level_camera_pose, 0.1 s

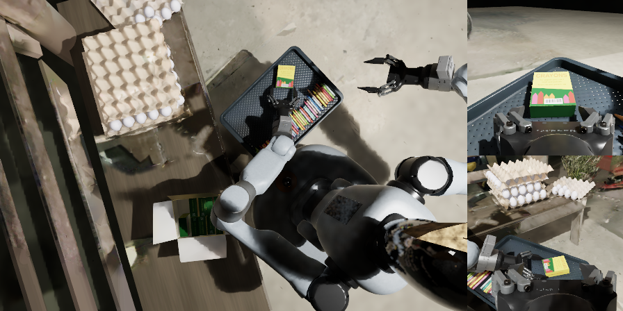R 415 997 310, -80 57 20, 25 2 97, 85. L 208 1282 352, 10 41 91, 99 -2 -11, 86. Camera 1242, 0 100 5, 100 0 0
R604749328420557520525502597085 L552821338510541591599498489086

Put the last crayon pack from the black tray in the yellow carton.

R604749328420557520526502597086 L552821338510541591599498489082
